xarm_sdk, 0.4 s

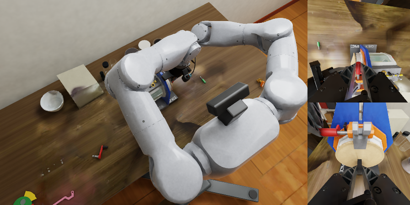R 429 -122 138, -2 71 -71, 100 3 0, 10. L 368 -83 208, 7 8 -99, -6 100 7, 11. Camera -34 286 1134, 35 -23 -91, -56 -83 0
right.set_servo_cartesian([428.8, -122.0, 138.5, 179.7, -45.0, 92.0])
right.set_gripper_position(101)
left.set_servo_cartesian([368.3, -83.2, 208.1, 175.8, 4.3, -176.8])
left.set_gripper_position(114)

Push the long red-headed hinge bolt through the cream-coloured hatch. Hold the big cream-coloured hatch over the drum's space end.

right.set_servo_cartesian([428.8, -122.1, 138.4, 179.6, -45.0, 92.0])
right.set_gripper_position(0)
left.set_servo_cartesian([374.8, -82.1, 208.1, 175.7, 4.4, -176.7])
left.set_gripper_position(0)
